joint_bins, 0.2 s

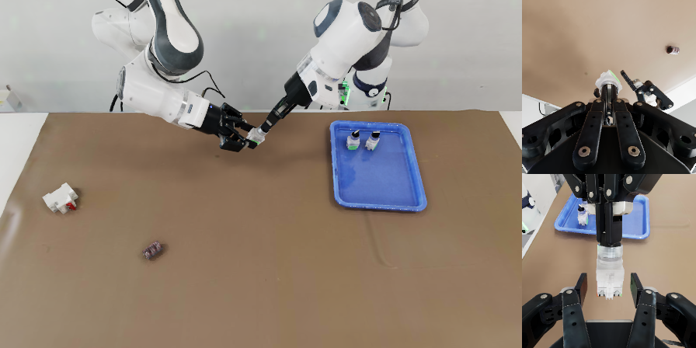R joints 1 -6 23 -135 73 125 -118, 428 -38 188, -5 80 -59, 100 6 0, 54. L joints -15 -10 -24 -128 -43 135 -65, 427 2 231, 4 -57 -82, 82 -45 35, 8. Camera 1040 -33 875, -58 2 -81, 3 100 0

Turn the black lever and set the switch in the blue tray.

124 121 123 127 123 118 131 157 135 123 129 126 144 117 124 0
